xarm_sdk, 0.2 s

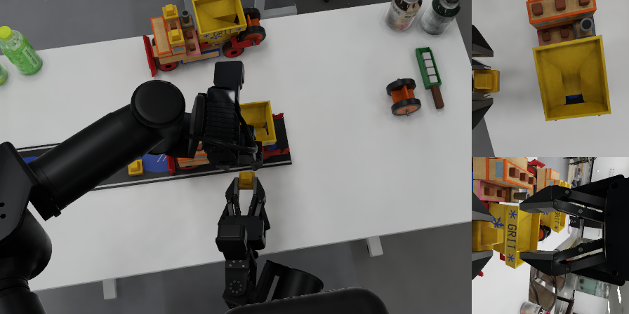R 386 -10 151, 95 -23 -20, -20 -97 17, 31. L 419 -3 201, -4 -15 -99, -19 -97 16, 46. Camera 140 51 1113, 30 -5 -95, -16 -99 0
right.set_servo_cartesian([386.0, -10.0, 150.6, 140.1, -75.1, 27.5])
right.set_gripper_position(247)
left.set_servo_cartesian([418.8, -3.1, 200.9, 170.9, 0.6, -11.2])
left.set_gripper_position(363)

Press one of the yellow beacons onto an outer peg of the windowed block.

right.set_servo_cartesian([386.1, -5.1, 152.4, 138.3, -75.9, 29.8])
right.set_gripper_position(3)
left.set_servo_cartesian([418.7, -3.0, 200.7, 170.9, 0.6, -11.2])
left.set_gripper_position(366)
